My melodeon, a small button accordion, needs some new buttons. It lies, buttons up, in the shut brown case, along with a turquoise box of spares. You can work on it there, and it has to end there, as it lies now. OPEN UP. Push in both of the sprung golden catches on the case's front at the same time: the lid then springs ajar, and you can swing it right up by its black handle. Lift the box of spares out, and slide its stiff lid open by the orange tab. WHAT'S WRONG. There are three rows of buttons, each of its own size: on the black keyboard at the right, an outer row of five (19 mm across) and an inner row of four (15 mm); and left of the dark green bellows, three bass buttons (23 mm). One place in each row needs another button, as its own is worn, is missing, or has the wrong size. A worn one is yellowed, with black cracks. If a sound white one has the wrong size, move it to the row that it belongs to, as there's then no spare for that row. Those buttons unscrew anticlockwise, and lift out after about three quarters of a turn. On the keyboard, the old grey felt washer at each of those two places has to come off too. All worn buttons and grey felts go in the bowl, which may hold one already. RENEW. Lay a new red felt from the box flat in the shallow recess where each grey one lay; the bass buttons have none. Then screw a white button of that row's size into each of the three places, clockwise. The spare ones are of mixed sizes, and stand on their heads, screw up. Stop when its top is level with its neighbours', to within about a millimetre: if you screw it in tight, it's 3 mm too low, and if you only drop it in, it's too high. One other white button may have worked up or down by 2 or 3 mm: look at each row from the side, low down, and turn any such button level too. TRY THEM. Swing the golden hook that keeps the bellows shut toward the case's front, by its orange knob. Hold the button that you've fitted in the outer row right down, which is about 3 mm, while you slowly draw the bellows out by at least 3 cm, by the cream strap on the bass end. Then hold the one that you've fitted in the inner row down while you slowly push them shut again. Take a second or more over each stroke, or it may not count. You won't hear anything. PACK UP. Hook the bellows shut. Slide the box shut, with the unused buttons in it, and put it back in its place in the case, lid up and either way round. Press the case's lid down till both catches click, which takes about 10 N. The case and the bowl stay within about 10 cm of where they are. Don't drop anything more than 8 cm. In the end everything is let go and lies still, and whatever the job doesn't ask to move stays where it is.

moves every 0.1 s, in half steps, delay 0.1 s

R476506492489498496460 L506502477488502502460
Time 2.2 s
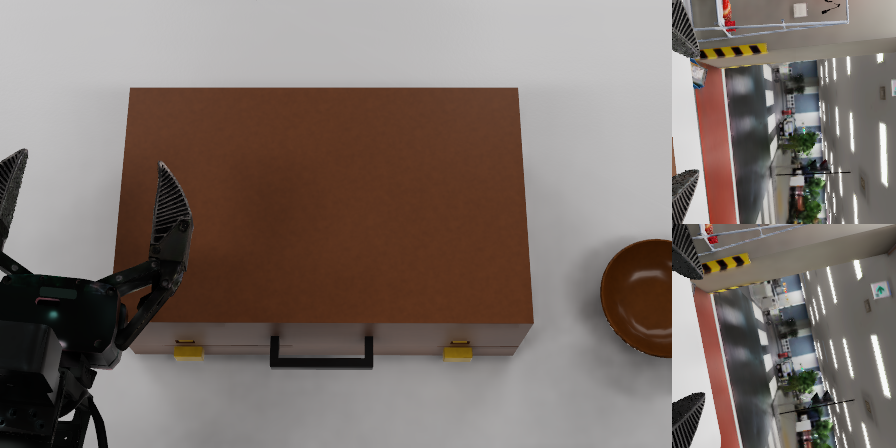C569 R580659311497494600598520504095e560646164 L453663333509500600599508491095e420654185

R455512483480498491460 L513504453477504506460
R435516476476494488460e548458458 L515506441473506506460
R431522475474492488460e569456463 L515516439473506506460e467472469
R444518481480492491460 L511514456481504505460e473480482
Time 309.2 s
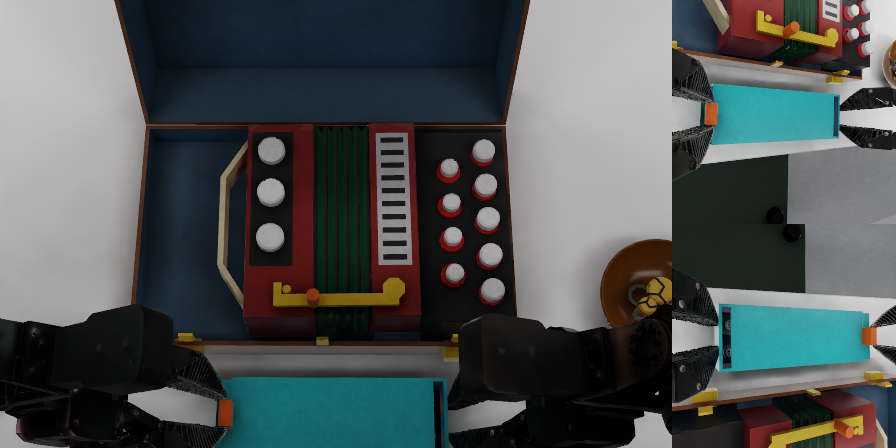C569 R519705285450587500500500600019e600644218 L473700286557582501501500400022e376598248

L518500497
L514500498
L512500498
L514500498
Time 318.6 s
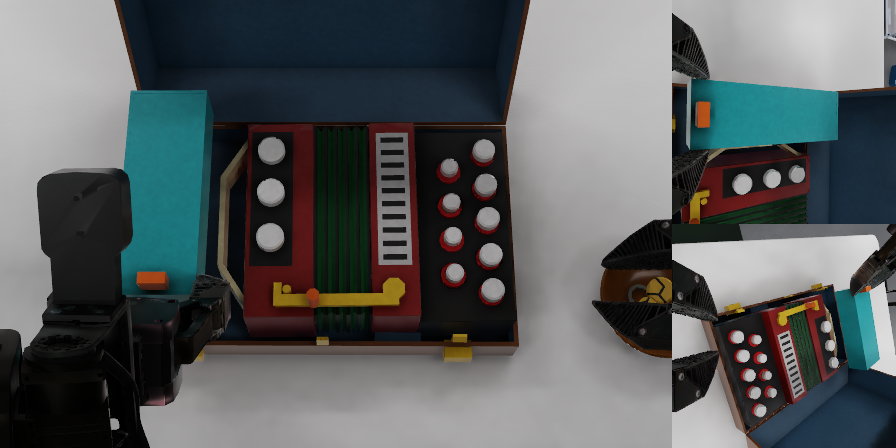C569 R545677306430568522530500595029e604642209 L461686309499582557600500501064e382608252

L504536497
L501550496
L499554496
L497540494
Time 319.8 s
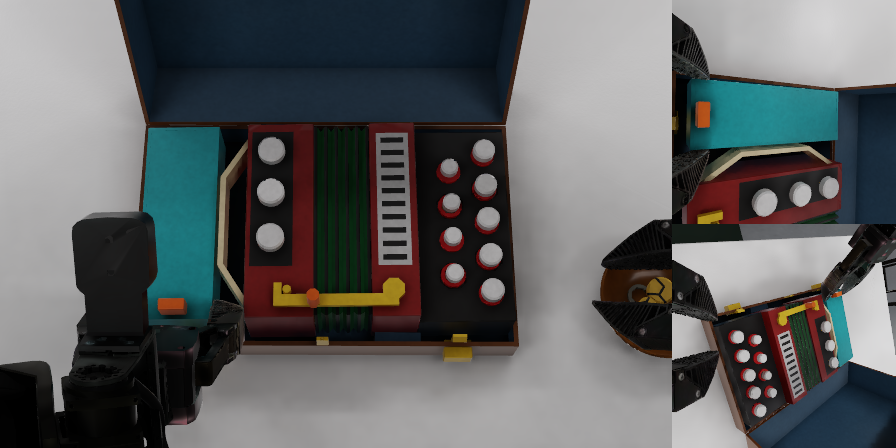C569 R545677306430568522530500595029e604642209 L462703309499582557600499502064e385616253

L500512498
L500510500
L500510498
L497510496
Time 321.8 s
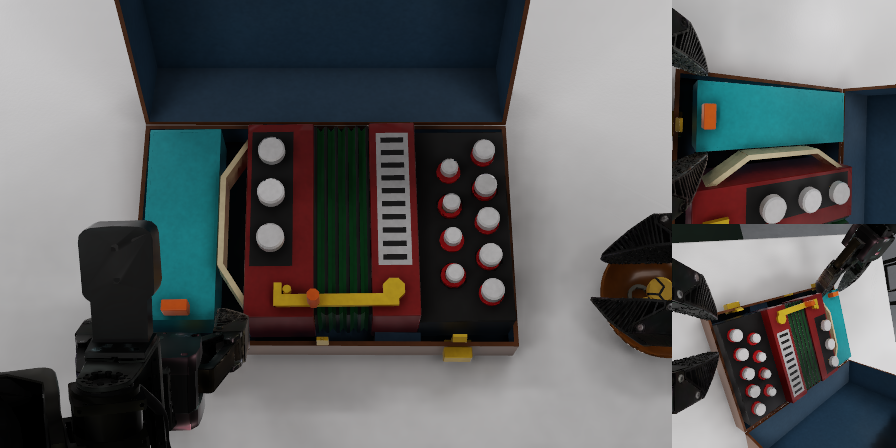C569 R543674308432570522530499595035e604642214 L462704308499583556600500502071e386616253

R465450548509492492500 L501460506
R465456546507492493500 L501462504
R465462548505494493500 L492460499498506500500
R464466552505494491500 L483458493494514503500
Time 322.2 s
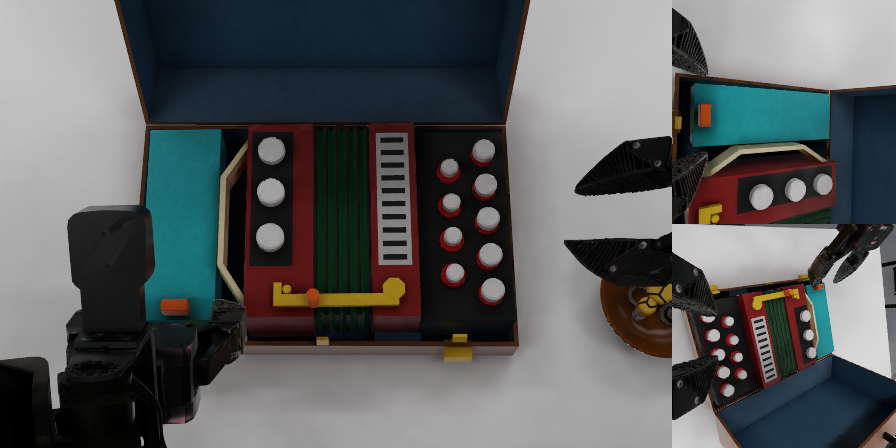C569 R537666316434572522526494596037e603639226 L462698308499583556600500501071e384613253

R458466555507492491500 L477452496494516503500
R471476537505494495500 L486464500498510500500
R471478537503496495500 L479470497498510500500
R467478548503494493500 L469474483492516501500
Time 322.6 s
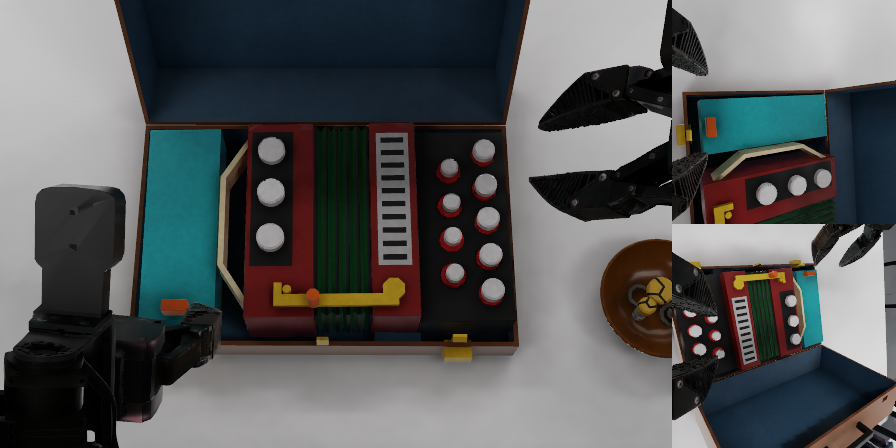C569 R531660326437574522521489597037e600636239 L458692306503585552600502492071e379606249

R457472558507492493500 L459466484494518501500
R472482539505496495500 L473474494498512500500
R471482535503496495500 L472480490496512503500
R467482548503494493500 L467482481494516501500
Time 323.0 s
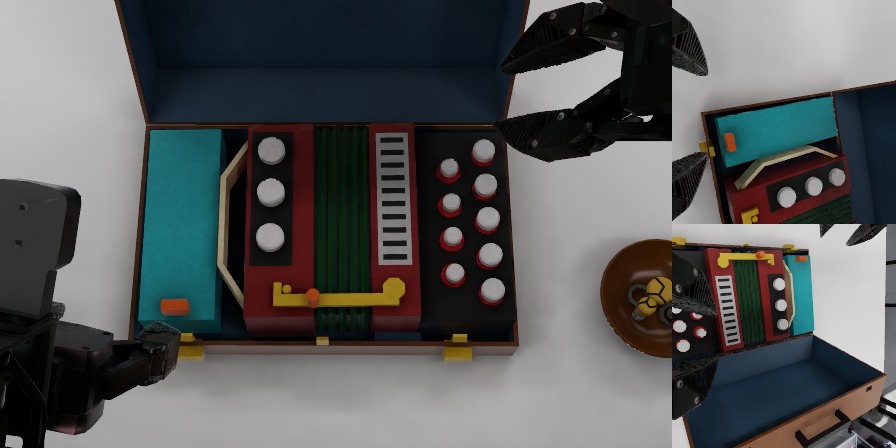C569 R524656335439576523518485597037e595633250 L452688301508588547598502480071e373599242

R459476557505492491500 L455476483494516501500
R472484539503494493500 L468482491496510501500
R472484539503494495500 L477486498500508500500
R465486550505494493500 L476492490498512500500
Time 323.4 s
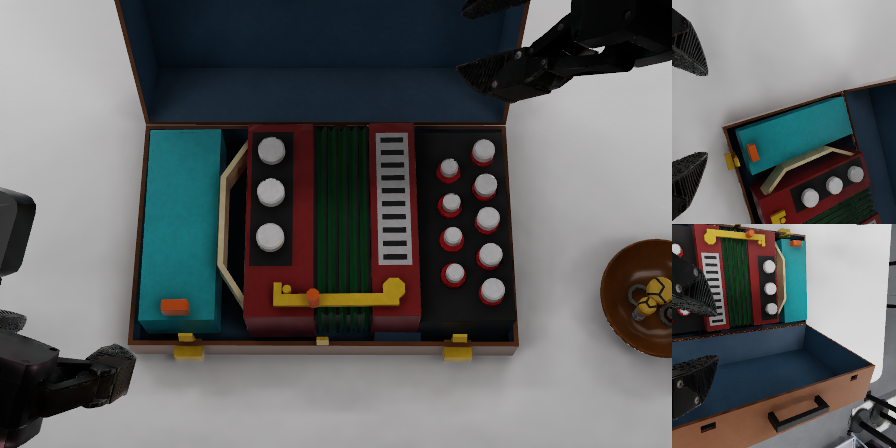C569 R518653344442578522513482598037e589628260 L446685297512590541595501470071e370595234

R457480558505494491500 L470492489498512500500
R471486537503496493500 L479492497500506500500
R474486539503496495494 L484494501500504500500
R467488550503494493494 L488494500
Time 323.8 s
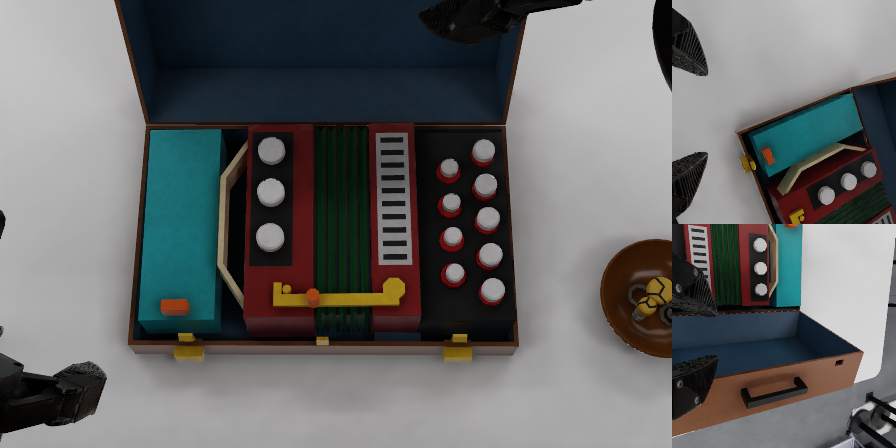C569 R511650353444580522508479597037e581622268 L442684295515591538593500463071e368593229

R460484555505492491495 L486494502500502502500
R474488541503496493500 L492496501
R479492534501498496500 L494496503
R481496533503496495500 L494496501500502500500
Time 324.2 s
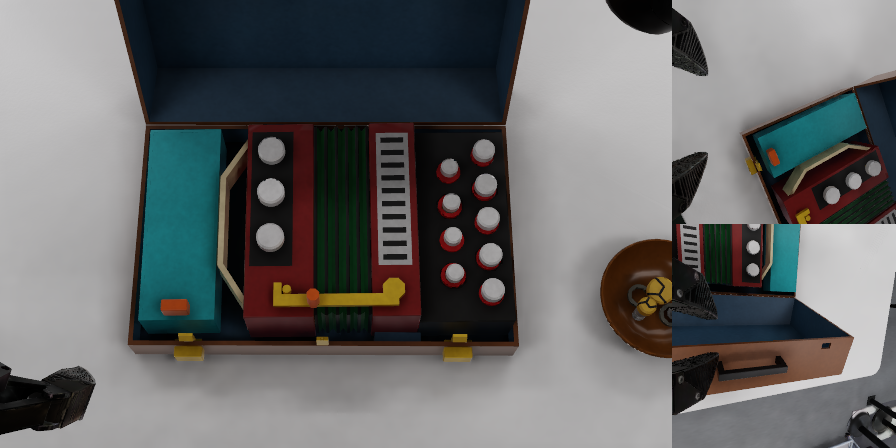C569 R505648362447582522503477597032e573616275 L440684294515591537592500462071e368592228

R478494530503496495500 L494496503
R486496525 L495496505
R487496520502498498500e488470514 L495498505
R491498518e494472511 L496498503
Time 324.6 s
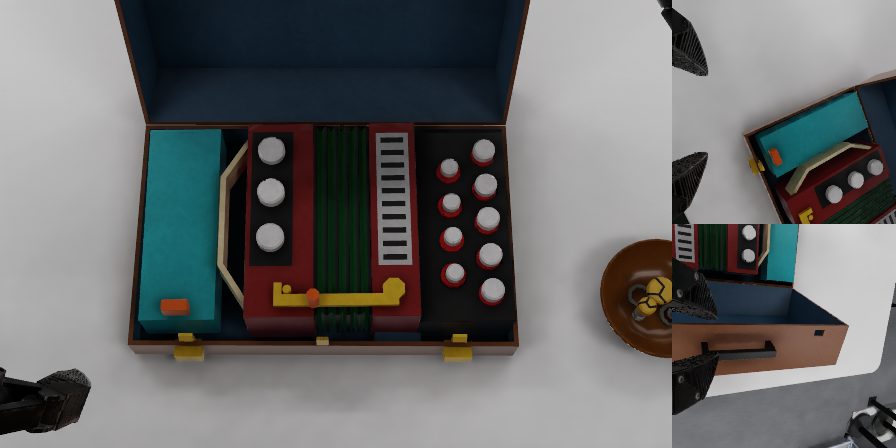C569 R500647367448583521501475597032e568612278 L440683294516592537592500461071e368592227

R499498516 L496498503
R494498513502498498500 L496498503
R492498511 L498498502
R492498511502498498500 L498498500500502500500
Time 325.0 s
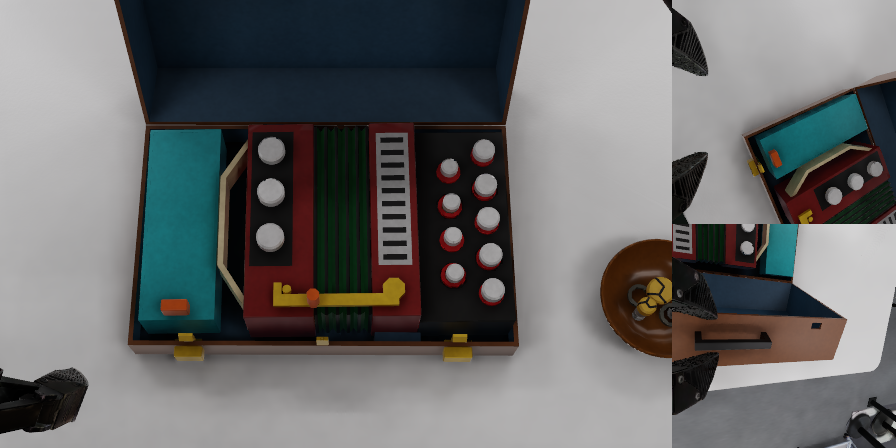C569 R499646371449583522499474597032e566607280 L439683294516592537592500461071e367592227

R495498509
R497498505e501486504
Re505488503
R507500503
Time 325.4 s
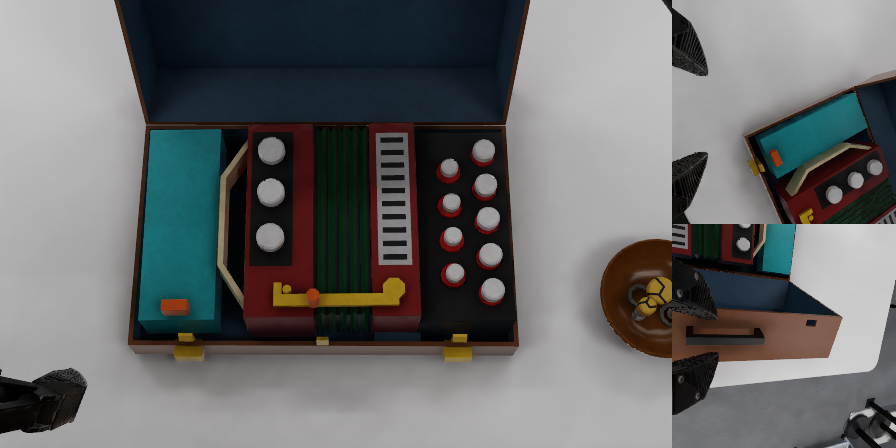C569 R497646371449583521498474597032e564606281 L439683294516592537592500460071e367592227

R504500501
hold
hold
hold
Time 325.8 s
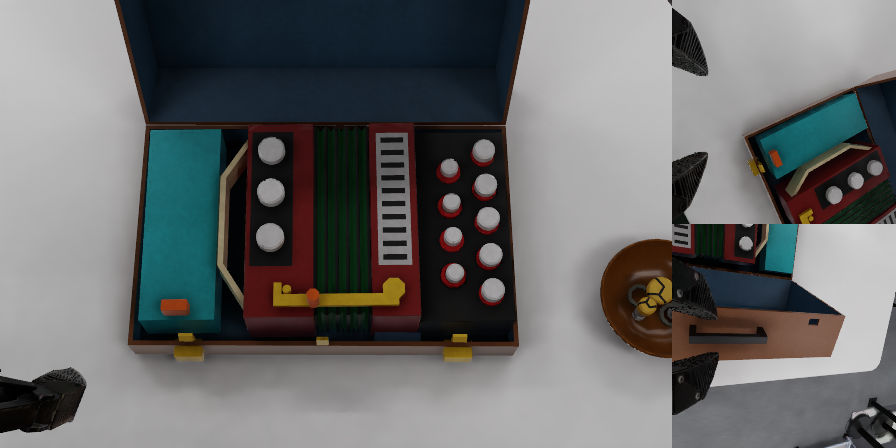C569 R498646372449583522498474596032e565605281 L439683294516592537592500460071e367592227

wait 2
R498506502
R496510503
R488520504500502500500
R483528507
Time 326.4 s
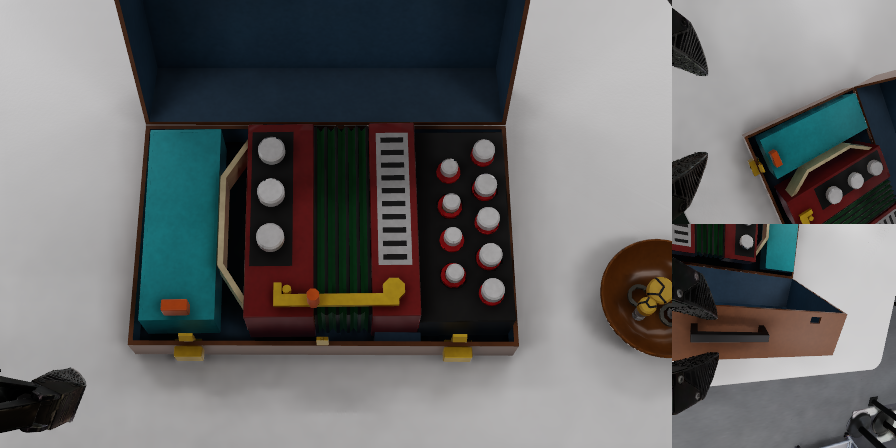C569 R498647372449583522499473596032e564605281 L439683294516592537592500460071e367592227

R483534507
R485532508
R488526504498502498500e488490504
R490518502e496488503
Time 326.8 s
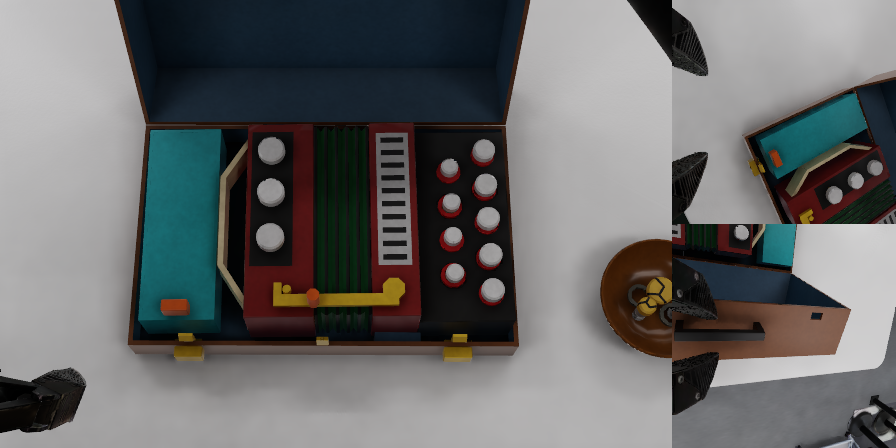C569 R494652374449583523500474596032e561606281 L439683294516592537592500460071e367592227

R500508502500500498483
R502508500500500500483
R502506500500500500487
R500504498500500500495
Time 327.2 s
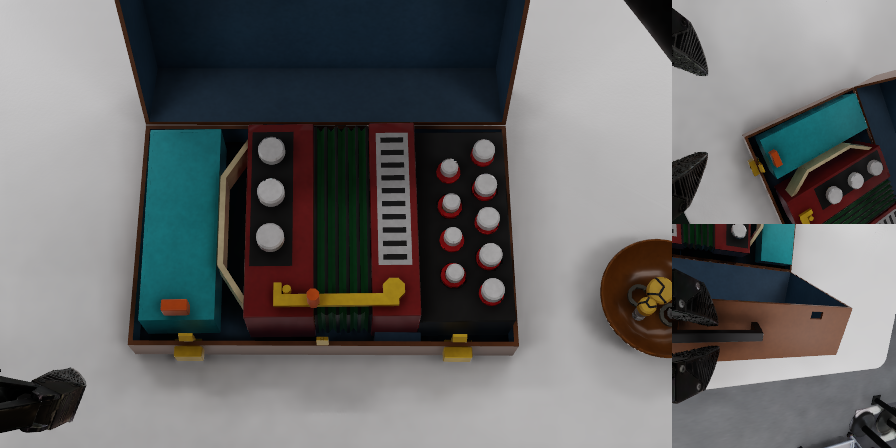C569 R494654374450583523500474597018e560605281 L439683294516592537592500460071e367592227

hold
hold
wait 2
R500498486504500499500
R500494474508500501500
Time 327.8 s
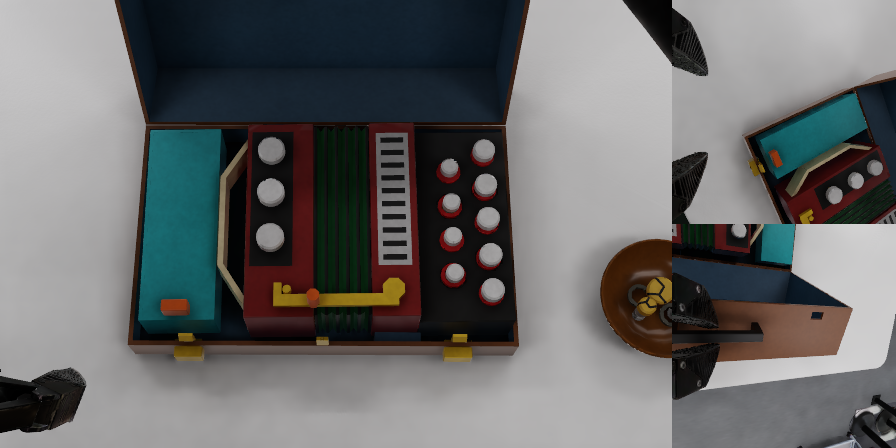C569 R494654374450583524501473596015e562606281 L439683294516592537592500460071e367592227

R498490450512498502500
R497486432517498503500
R497490442513496504500
R496496438513496504500
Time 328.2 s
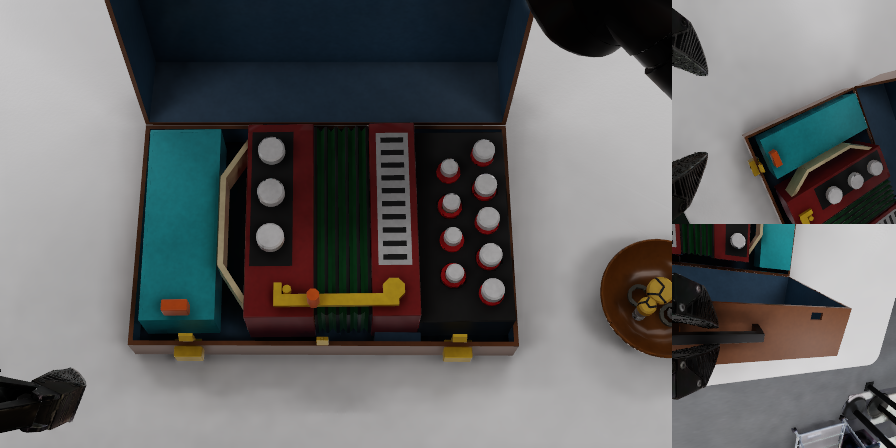C569 R494651365449580532501464593015e574613276 L439683294516592537592500460071e367592227

R497498432517498503500
R497500430516496501500
R497506428516496501500
R498510423517496503500
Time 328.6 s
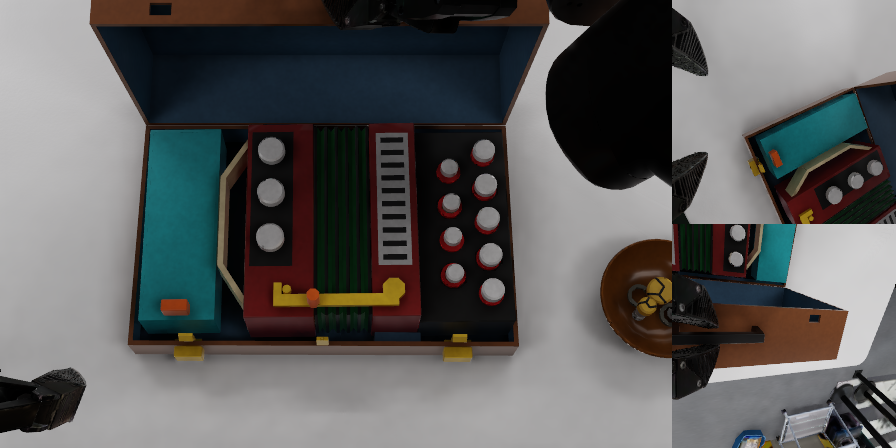C569 R494650353447574541501452588015e584621268 L439683294516592537592500460071e367592227

R497512428515496504500
R497518430515496504500
R498524425517496503500
R499526429514496502500
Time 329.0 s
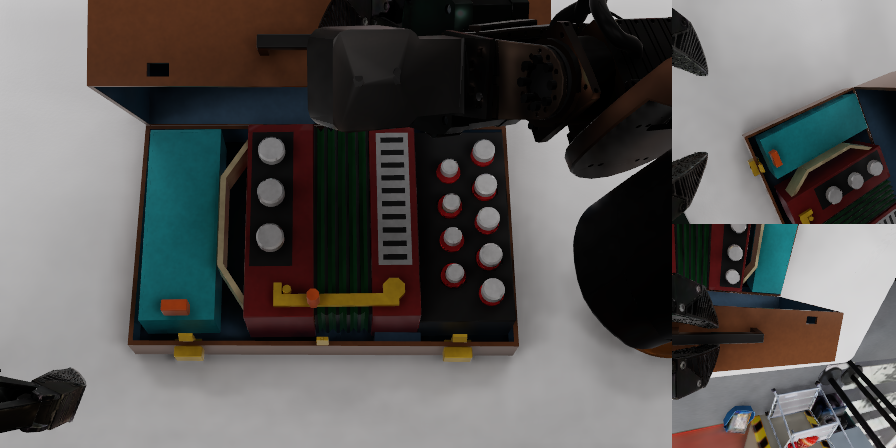C569 R494651341445567550501441580015e592628258 L439683294516592537592500460071e367592227

R499534429514498502500
R499540429514498502500
R497542432512496502500
R497546434512496502500
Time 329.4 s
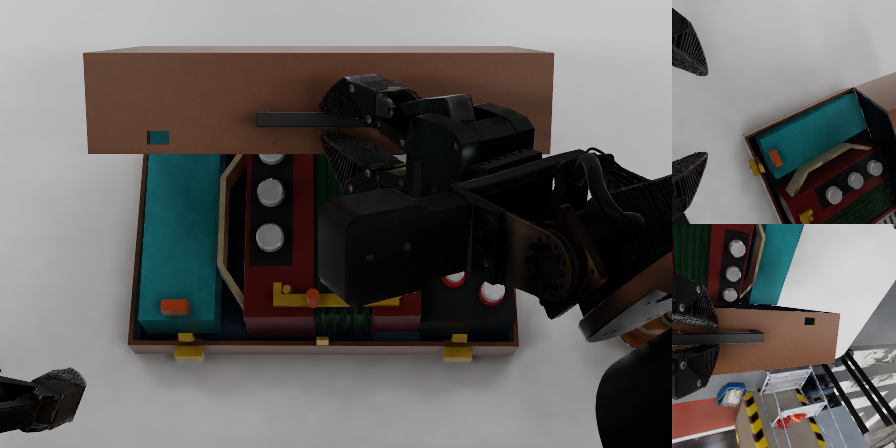C569 R494657327443558558501430571015e599633245 L439683294516592537592500460071e367592227

R500546435516496501500
R498548438512496500500
R499552441512496500500
R499554445516494501500
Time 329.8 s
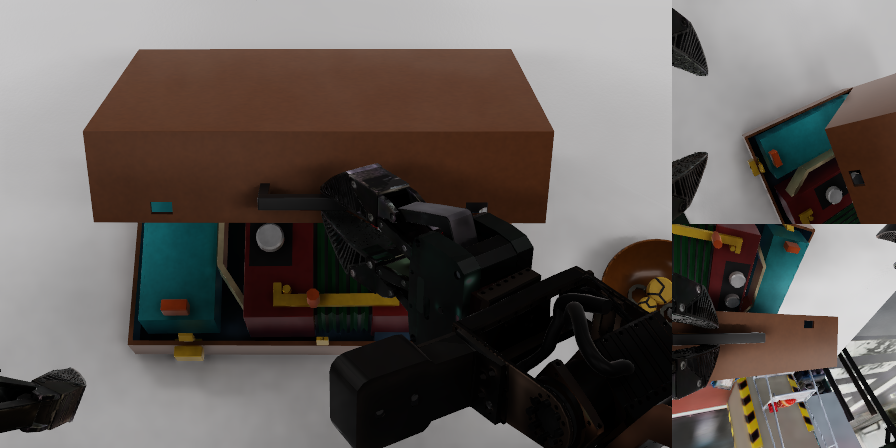C569 R494665316441549564501421561015e605635234 L439683294516592537592500460071e367592227

R499558445512494502500
R501564453512496500500
R501566457516498499500
R504566459512498500500
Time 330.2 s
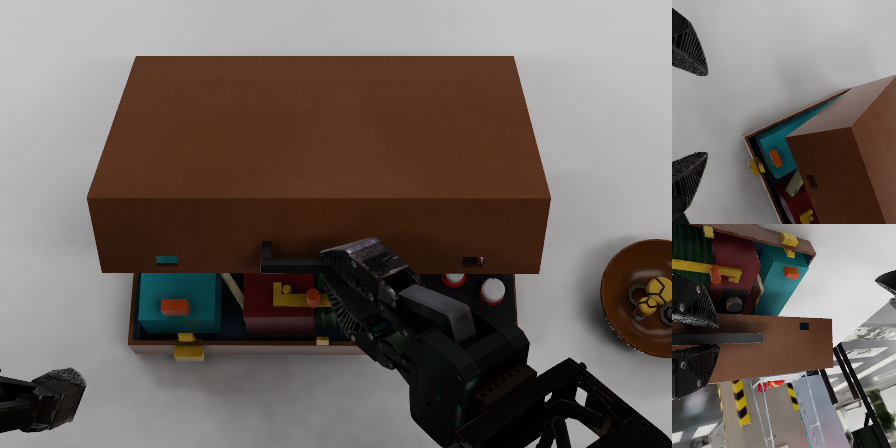C569 R494675308438539569501413550015e608636225 L439683294516592537592500460071e367592227

R504570461512496500500
R503572469516496499500
R503570471512498498500
R502562477510498498500
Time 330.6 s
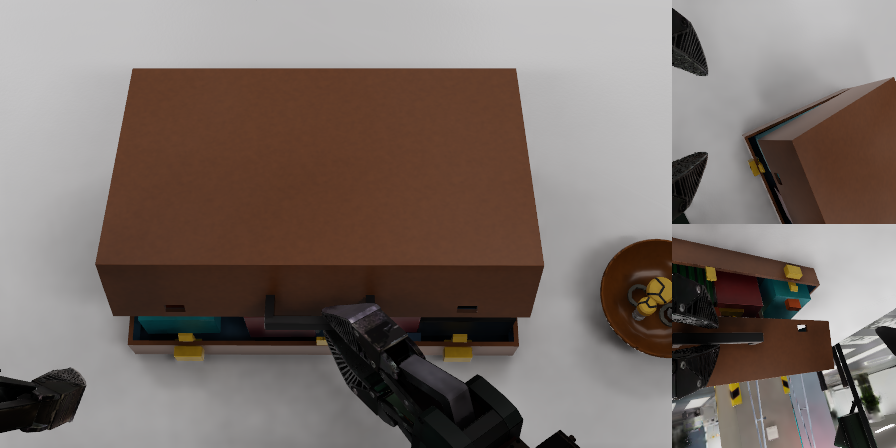C569 R494685302437531571501409541015e607637220 L439683294516592537592500460071e367592227

R501556484510498500500
R500542488
R501534492
R499526496502498500500
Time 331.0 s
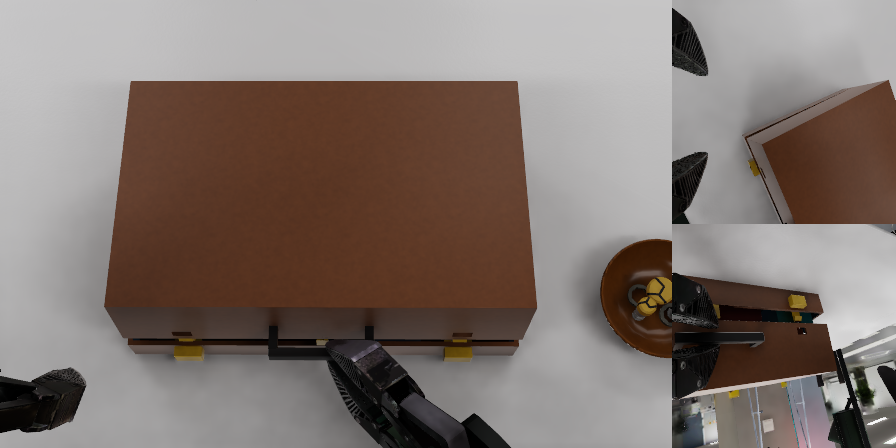C569 R494695299436527572501407536015e605640218 L439683294516592537592500460071e367592227

R501532496
R501532496e488512490
R501530494500500498500e490512487
R503530493
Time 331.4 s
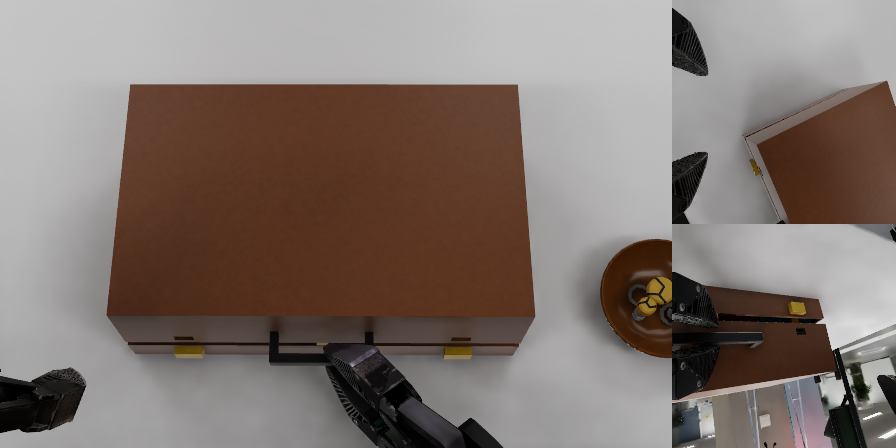C569 R494698299435525572501406533016e604641218 L439683294516592537592500460071e367592227

R503530493
R503528493
R503524493
R505528493
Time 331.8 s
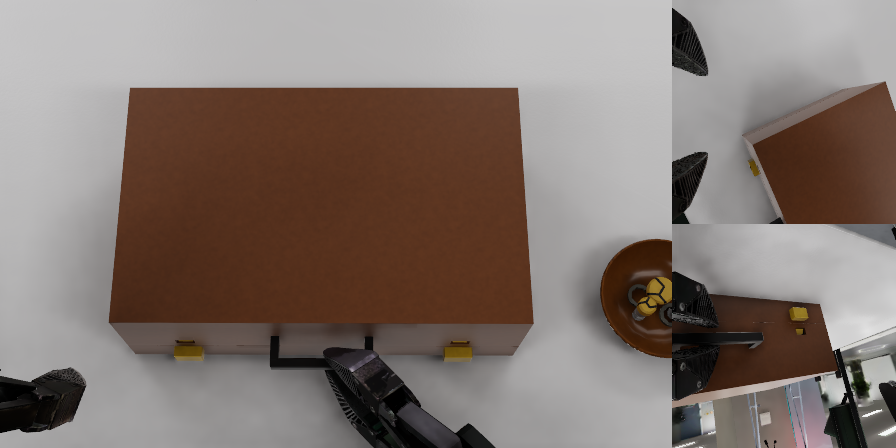C569 R494700299435524573502405532016e602643217 L439683294516592537592500460071e367592227

R505530491
R505530491495500497500
R505528491495500497500
R506528489493500495500
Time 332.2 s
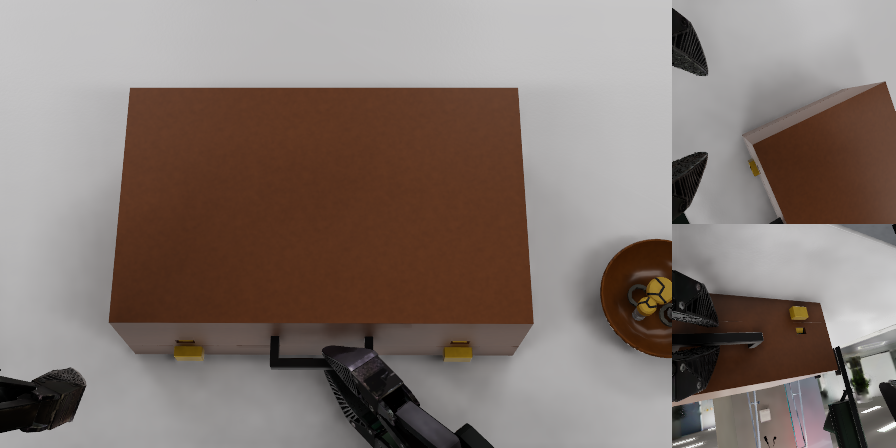C569 R493700299435522573503405531018e602643217 L439683294516592537592500460071e367592227

R506528489493500495500
R506528489493500495500
R506528489493500495500
R506528489493500495500
R506528489493500495500
R506522489493500495508
R506518489493500495508
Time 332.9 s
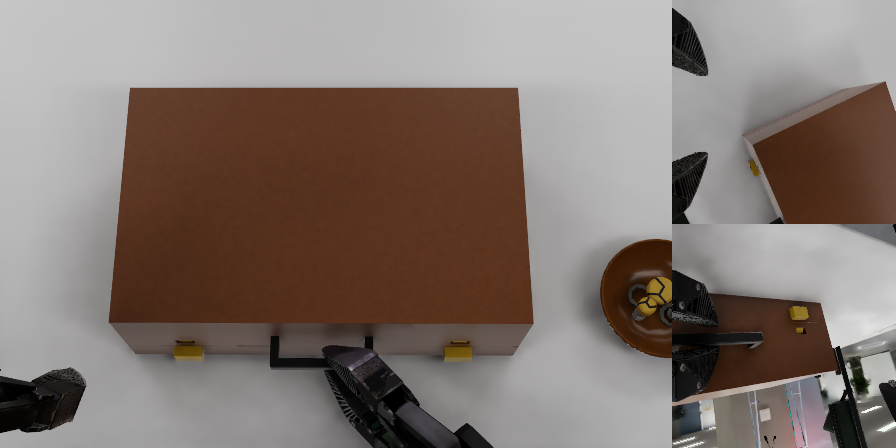C569 R493700299436523573502405532020e602643217 L439683294516592537592500460071e367592227

R512504484493500497506
R513490482
R522480472
R531472465
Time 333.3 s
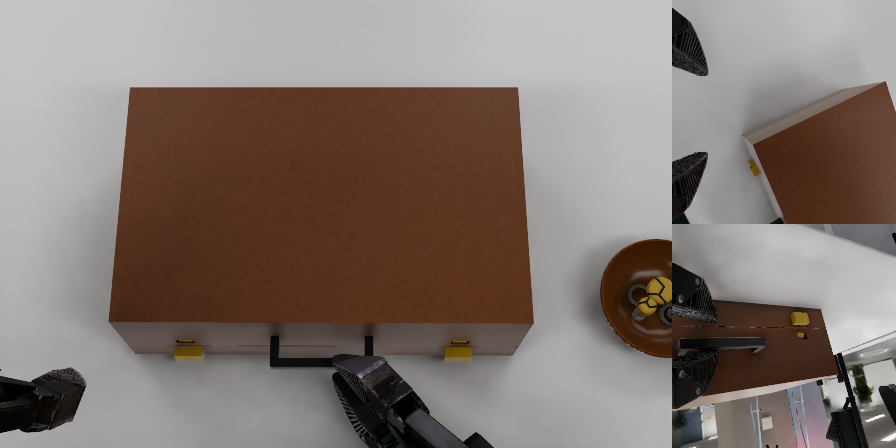C569 R497699295436526572500406534025e606639215 L439683294516592537592500460071e367592227

R536454460500498500540
R536436458500498500540
R532418462502500500535
R529410467500500502517
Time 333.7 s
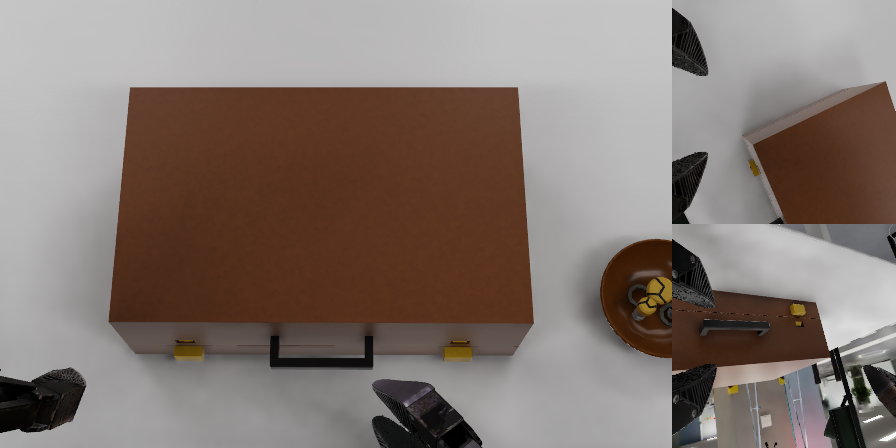C569 R503690288436527572500406534058e613632212 L439683294516592537592500460071e367592227

R519428477500500502507
R514450486
R505474493
R502490500
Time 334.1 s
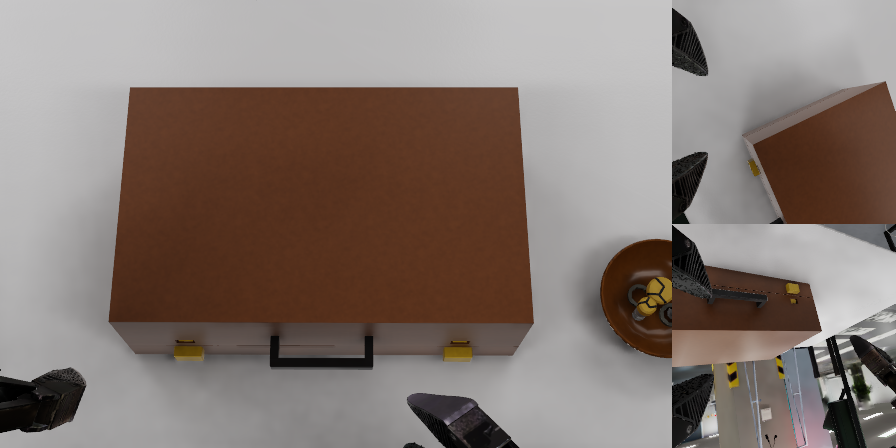C569 R507678283436526572500406534069e620623209 L439683294516592537592500460071e367592227

hold
hold
hold
hold
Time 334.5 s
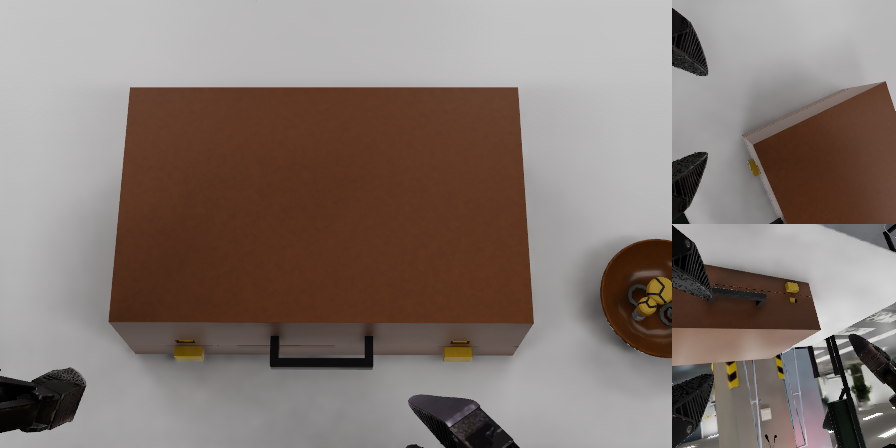C569 R507677283436526572500406534069e620622209 L439683294516592537592500460071e367592227

hold
hold
hold
hold
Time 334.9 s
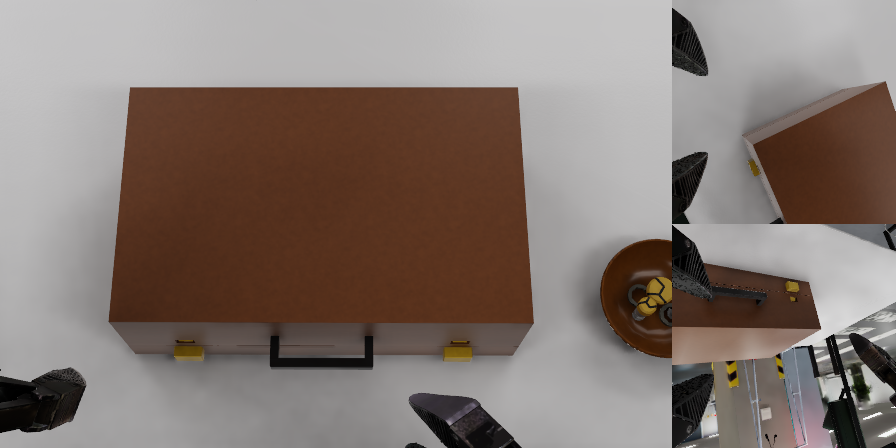C569 R507677283436526572500406534069e620622209 L439683294516592537592500460071e367592227

hold
hold
hold
hold
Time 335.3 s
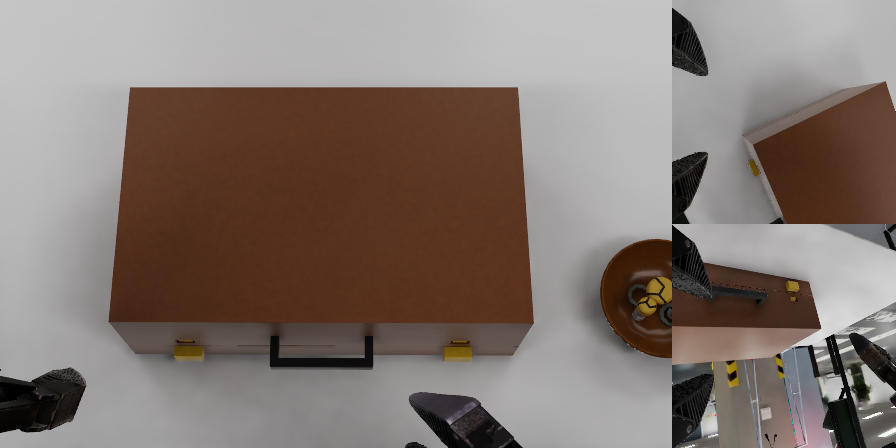C569 R507677283436526572500406534069e620622209 L439683294516592537592500460071e367592227

done
